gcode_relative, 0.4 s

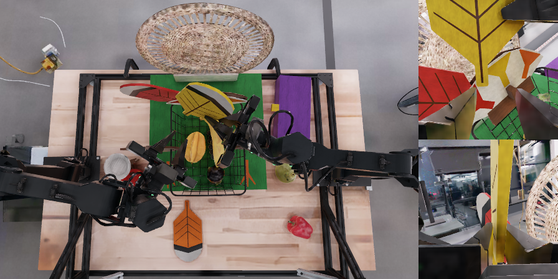R 124 -9 380, 46 88 12, 88 -45 -14, 6. L 77 69 337, 86 -49 -16, -51 -75 -42, 32. Camera -2 -3 920, 13 -1 -99, 0 -100 1

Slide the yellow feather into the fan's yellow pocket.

T1 G91 G1 X0.0 Y0.0 Z0.0 A0.0 B0.0 C0.0 S0.0
T2 G91 G1 X-131.4 Y-13.1 Z-55.7 A29.8 B1.8 C-34.7 S32.2
